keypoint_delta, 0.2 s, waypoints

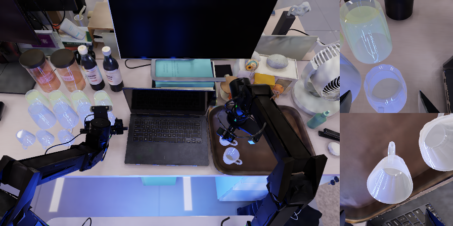R 235 743 374, -2 100 6, -57 4 -82, 74. L -225 786 428, -6 54 84, 100 1 7, 63. Camera 847, 2 86 51, 100 -2 0

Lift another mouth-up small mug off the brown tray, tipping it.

R504504499507503489499496483 L499496492503502500494502497
